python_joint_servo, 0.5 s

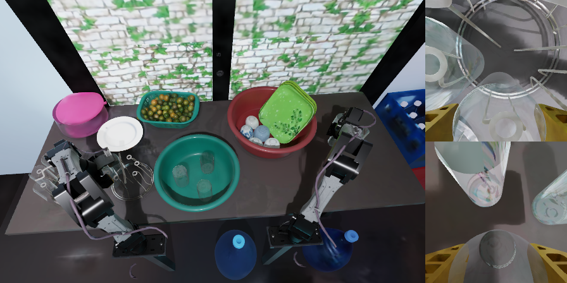R joints -36 122 89 -20 1 -1, 436 -630 75, 48 -36 -80, -59 -81 2, 54. L joints 38 94 75 -72 20 95, 262 443 138, 20 -27 -94, -84 -55 -2, 69. Camera -197 4 995, 57 -1 -82, -6 -100 -3
right.servo_j([-0.628, 2.128, 1.545, -0.353, 0.019, -0.009])
right.gripper.move(0.054)
left.servo_j([0.660, 1.641, 1.313, -1.257, 0.351, 1.656])
left.gripper.move(0.069)

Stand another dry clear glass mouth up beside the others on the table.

right.servo_j([-0.629, 2.108, 1.572, -0.386, 0.015, -0.007])
right.gripper.move(0.084)
left.servo_j([0.659, 1.631, 1.337, -1.275, 0.353, 1.655])
left.gripper.move(0.010)
